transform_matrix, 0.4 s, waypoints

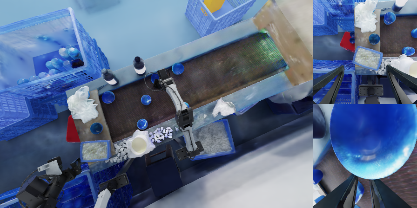R 572 -264 46, 30 32 -90, -47 -77 -43, 29. L 272 351 337, 49 1 -87, -1 -100 -1, 95. Camera 293 -151 1026, 14 -6 -99, -38 -92 0
right matrix: 0.832 -0.470 0.295 0.572 -0.549 -0.774 0.317 -0.264 0.080 -0.425 -0.901 0.046; gripper: 0.029
left matrix: 0.873 -0.006 0.488 0.272 -0.012 -1.000 0.009 0.351 0.488 -0.013 -0.873 0.337; gripper: 0.095

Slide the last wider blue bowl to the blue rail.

right matrix: 0.823 -0.479 0.307 0.582 -0.563 -0.759 0.327 -0.272 0.076 -0.442 -0.894 0.039; gripper: 0.028
left matrix: 0.873 -0.006 0.487 0.272 -0.011 -1.000 0.009 0.351 0.487 -0.013 -0.873 0.337; gripper: 0.096
